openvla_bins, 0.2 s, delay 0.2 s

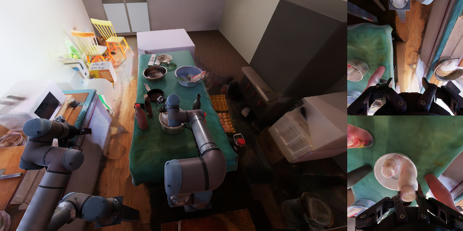R -58 -40 1105, -19 17 97, -93 30 -23, 46. L -547 108 822, -7 20 98, -99 14 -9, 88. Camera 1110, 0 -62 -78

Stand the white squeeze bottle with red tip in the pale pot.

128 135 135 128 128 128 15 128 128 128 128 128 128 255
